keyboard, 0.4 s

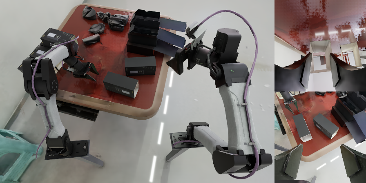R 148 509 440, -69 32 65, 69 1 72, 87. L -260 795 537, 40 92 -2, 30 -11 95, 41. Camera 861, -1 88 48, 100 2 0

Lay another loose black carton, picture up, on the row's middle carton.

L> d5 r4 s10 k1 e1 l2 x1
